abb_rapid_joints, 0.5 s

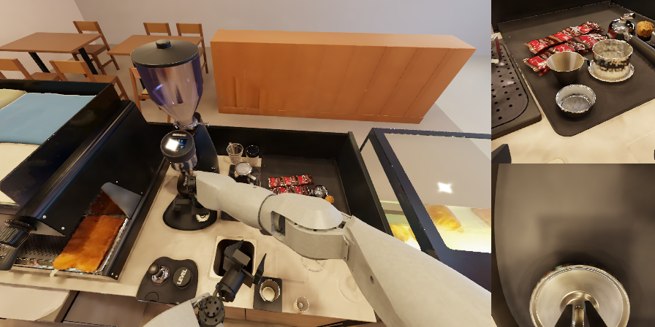R joints -58 12 93 34 -5 -36 56, 572 255 33, -3 11 -99, 99 15 -2, 7. L joints -4 48 -56 -115 28 -6 -26, 383 42 141, 82 -53 -23, -54 -84 -1, 84. Torso joints -41. Base. Camera 157 62 822, 67 0 -75, 0 -100 0
T_ROB_R: MoveAbsJ [-57.6,12.4,93.5,34.4,-4.7,-36.1,55.9], vmax, fine, tool0;
T_ROB_R: g_MoveTo 7.0;
T_ROB_L: MoveAbsJ [-3.6,48.3,-56.5,-115.3,27.6,-5.8,-25.8], vmax, fine, tool0;
T_ROB_L: g_MoveTo 84.4;
Set_torso [-41.1];
Set_base [0.0,0.0,0.0];

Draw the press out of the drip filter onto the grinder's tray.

T_ROB_R: MoveAbsJ [-56.6,12.3,91.8,34.7,-3.1,-36.1,56.1], vmax, fine, tool0;
T_ROB_R: g_MoveTo 35.9;
T_ROB_L: g_MoveTo 85.6;
